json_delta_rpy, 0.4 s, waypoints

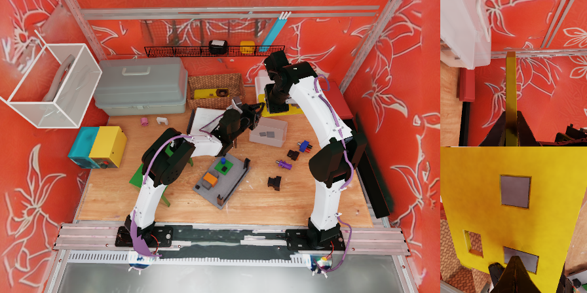R 438 -157 210, 38 2 -93, -92 -13 -38, 0. L 458 -128 188, 71 -71 5, -3 4 100, 7. Camera -117 12 845, 51 3 -86, 2 -100 -2

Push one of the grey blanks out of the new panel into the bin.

{"right": {"position": {"x": -5.1, "y": -1.4, "z": 6.9}, "rotation": {"roll": 0.6, "pitch": -0.7, "yaw": -0.7}}, "left": {"position": {"x": -4.9, "y": -5.8, "z": -6.7}, "rotation": {"roll": 0.8, "pitch": 0.9, "yaw": -1.9}, "grip": 0.00}}
